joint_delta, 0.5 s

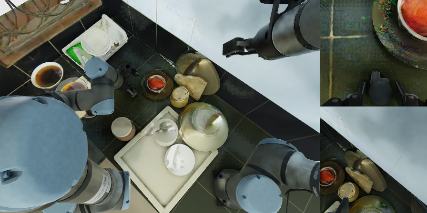R joints -42 -54 -111 -86 69 45, 376 -235 410, 48 -2 -87, -2 -100 1, 88. L joints -85 -102 -134 -22 76 49, 472 148 19, 22 -23 -95, -72 -70 0, 46. Camera 81 1 761, 37 -1 -93, -1 -100 0

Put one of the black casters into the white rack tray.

L498500500500504499454
